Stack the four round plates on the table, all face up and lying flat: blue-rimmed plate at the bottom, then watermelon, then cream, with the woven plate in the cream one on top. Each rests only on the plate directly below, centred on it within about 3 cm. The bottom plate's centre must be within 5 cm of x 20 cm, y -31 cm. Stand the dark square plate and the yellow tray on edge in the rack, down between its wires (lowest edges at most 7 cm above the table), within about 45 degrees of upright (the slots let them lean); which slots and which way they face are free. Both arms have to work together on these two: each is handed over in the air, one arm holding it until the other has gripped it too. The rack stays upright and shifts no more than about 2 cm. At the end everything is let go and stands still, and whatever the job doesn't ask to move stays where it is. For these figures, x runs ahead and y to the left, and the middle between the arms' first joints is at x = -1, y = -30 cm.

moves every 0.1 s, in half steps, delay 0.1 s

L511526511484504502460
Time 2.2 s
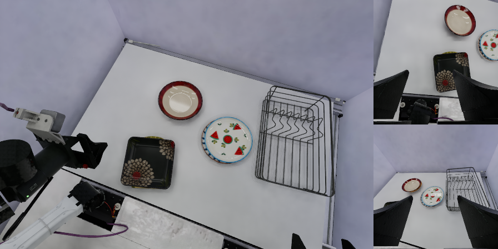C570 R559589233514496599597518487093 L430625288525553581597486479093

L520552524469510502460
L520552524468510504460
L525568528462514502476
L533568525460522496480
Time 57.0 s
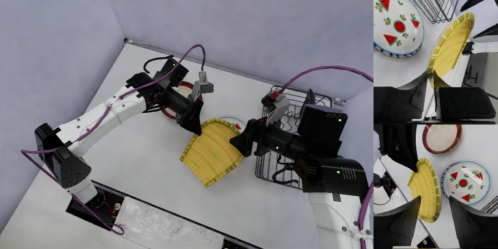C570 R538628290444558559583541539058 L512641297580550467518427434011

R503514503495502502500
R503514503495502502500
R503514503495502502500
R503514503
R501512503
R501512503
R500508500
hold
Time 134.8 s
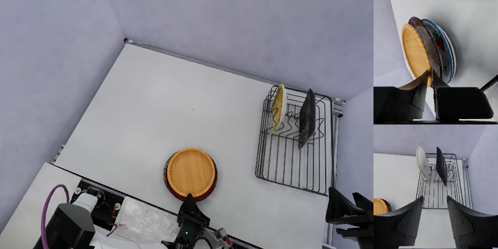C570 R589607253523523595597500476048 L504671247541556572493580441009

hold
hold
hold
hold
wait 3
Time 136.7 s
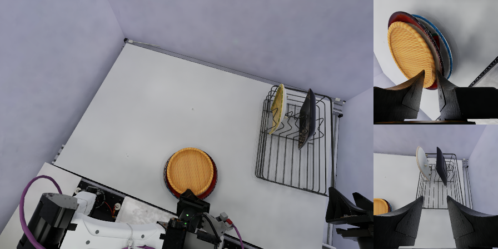C570 R589607253523523595597500476048 L502672249536579549491555417024

L502384449472504495500
L497350455476502494500
L488336460480502496500
L479378467482502501500
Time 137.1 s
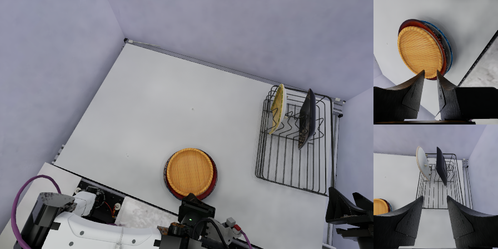C570 R589607253523523595597500476048 L505658246538582544491550414024

L471430475483500504500
L465480481485500509500
L472496479485500509500
L484494476484500502500
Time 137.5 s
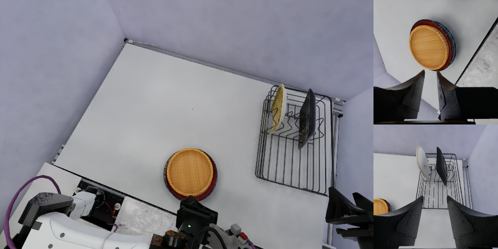C570 R589607253523523595597500476048 L504646245538582543491550414024

L490494476483500499500
L493492475484500497500
L494492474484500497500
L493492475484500497500
L493492475484500497500
L493492475484500497500
L493492475484500497500
L493492475484500497500
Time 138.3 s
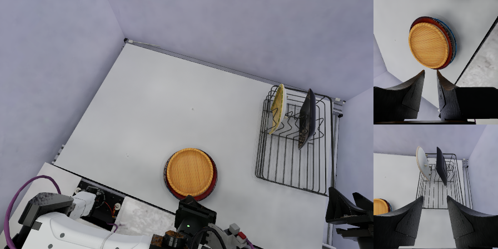C570 R589607253523523595597500476048 L503646245537582543490550414024

L495492476484500497500
L497490481486500496500
L501488487491500496500
L503486493493500495500
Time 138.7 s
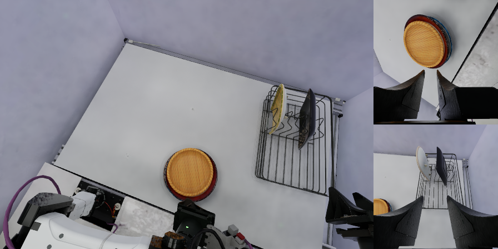C570 R589607253523523595597500476048 L502647243535585540490546412024

L504486495493500495500
L504486495496502494500
L504484495496502494500
L506484496496502494500
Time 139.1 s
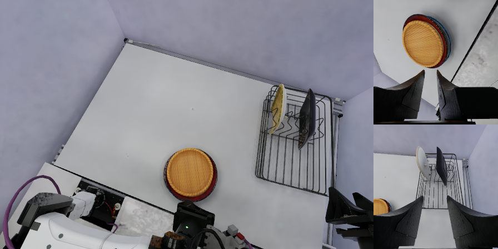C570 R589607253523523595597500476048 L502647243535585539490545411024

L506486496496502494500
L506488496496500494500
L506488496496500494500
L506488496
L506488496
L506488496
L505488498
L505488498
L505492498
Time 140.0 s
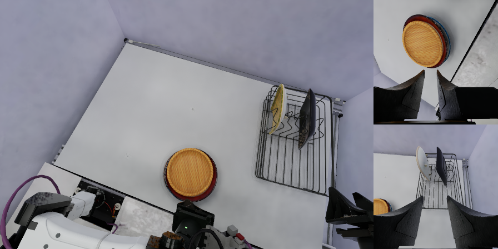C570 R589607253523523595597500476048 L502646242536585538490544411024

L505496498
L504498500
L504498500
L504498500
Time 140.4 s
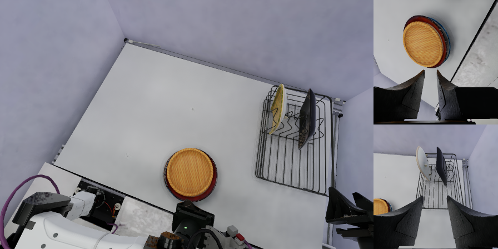C570 R589607253523523595597500476048 L502646242537585538491544410024

L504498500
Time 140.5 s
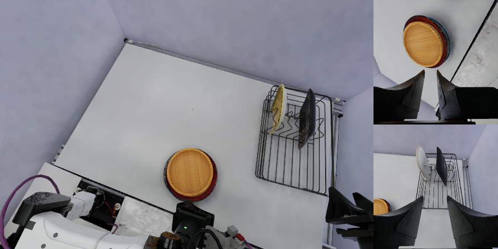C570 R589607253523523595597500476048 L502646242537585538491544410024

done
